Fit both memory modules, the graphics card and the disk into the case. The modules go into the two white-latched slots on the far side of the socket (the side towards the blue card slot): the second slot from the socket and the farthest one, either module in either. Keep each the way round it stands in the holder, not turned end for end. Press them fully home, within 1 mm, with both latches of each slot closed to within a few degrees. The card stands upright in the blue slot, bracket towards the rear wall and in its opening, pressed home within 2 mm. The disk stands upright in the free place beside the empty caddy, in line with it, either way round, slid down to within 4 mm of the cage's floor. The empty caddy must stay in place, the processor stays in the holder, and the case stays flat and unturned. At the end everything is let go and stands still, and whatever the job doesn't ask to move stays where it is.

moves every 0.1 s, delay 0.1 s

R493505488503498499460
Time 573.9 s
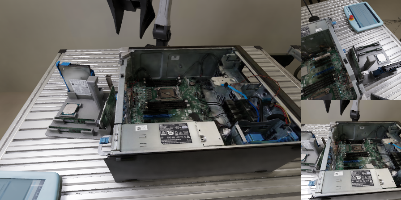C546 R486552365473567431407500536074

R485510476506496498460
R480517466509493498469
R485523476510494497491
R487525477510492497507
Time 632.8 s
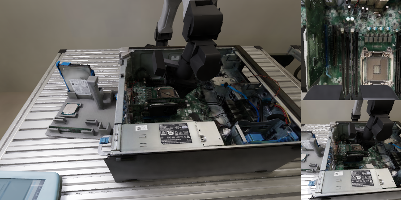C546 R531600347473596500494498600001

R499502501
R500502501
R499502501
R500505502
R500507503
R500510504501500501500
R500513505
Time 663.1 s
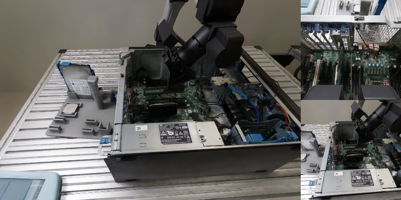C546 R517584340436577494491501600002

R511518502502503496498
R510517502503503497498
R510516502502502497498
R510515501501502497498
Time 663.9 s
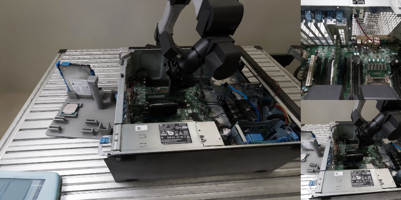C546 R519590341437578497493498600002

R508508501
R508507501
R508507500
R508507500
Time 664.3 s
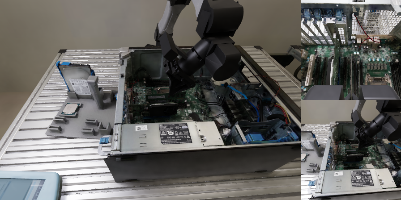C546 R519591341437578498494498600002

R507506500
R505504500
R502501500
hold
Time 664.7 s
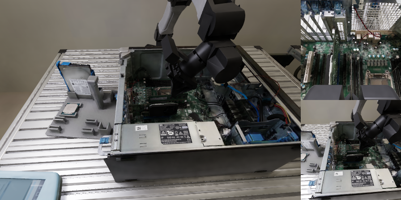C546 R521592341439579498494498600002

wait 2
R500500500500499502498
R500502500
R500503500500500504498
R500504500500500505498
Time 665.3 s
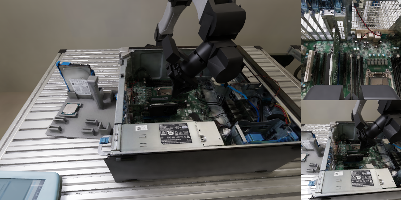C546 R522593341439579498494498600002

R499504500500500505498
R498502500499500505498
R496501500500500504498
R495502501500500504498
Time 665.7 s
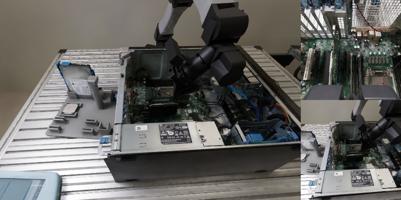C546 R523594341437578498494498600002

R496501500500500503498
R496501500500500503498
R496500500
R496500500
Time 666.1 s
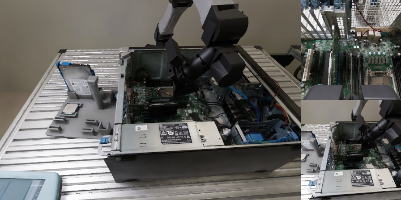C546 R523595341436577498495498600002

R496500500
R496499500
R497500500
R498500500
hold
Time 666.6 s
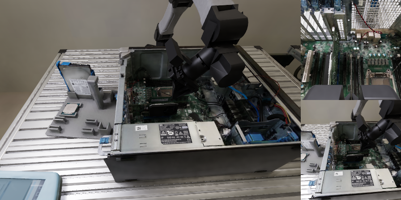C546 R522595341435576498495498600002

hold
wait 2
R501502500
R500503501500500501498
R500505501
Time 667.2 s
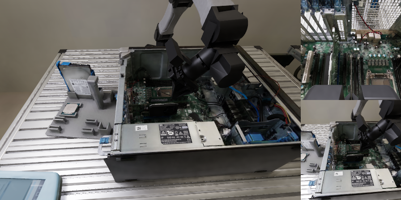C546 R522595341434575498494498600002

R500505502500500502498
R500506501
R500506500
R500506500
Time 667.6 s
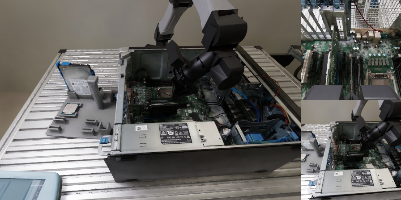C546 R522597342433575498494498600002

R499506500
R499506500
R499507500
R499506500
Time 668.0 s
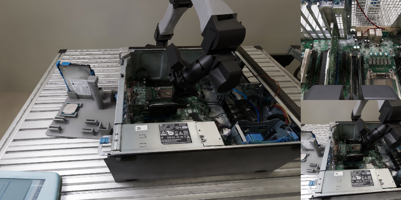C546 R522599342433574497494498600002

R499506500
R500505500
R500505500
R500503500
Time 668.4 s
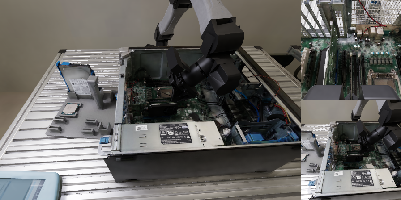C546 R522601342433574498494498600002

R500503500
R500503500
R500503500
R500503500
R500503500
R500503500
R500503500
R500503500
R500502500
R500502501
R500502501
R500502501
R500502501500500500514
R500502501500500499514
R500502501501500499512
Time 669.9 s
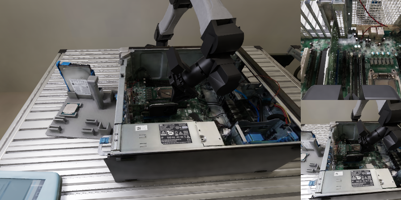C546 R522602341433574497494499600011

R500496502
R500493499
R500492499
R500492498
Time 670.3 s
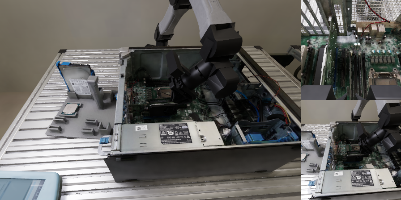C546 R522604342433574498494497600015

R504492497499500492500
R509492497499500484500
R512491497499500478500
R513488496498500475500
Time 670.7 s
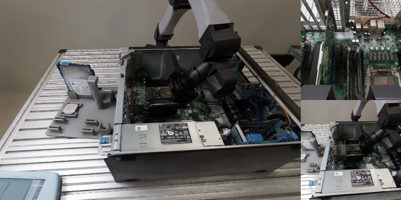C546 R523605343439579501495495600015

R515485498498499473500
R517485500499498473500
R517488502500497477500
R517490503500497481500
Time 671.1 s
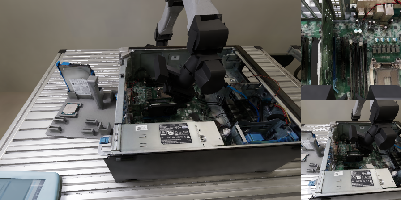C546 R526604342460592502496496600015

R513490502499497488500
R512489501498498493500
R510488501497499496500
R507487500496499498500
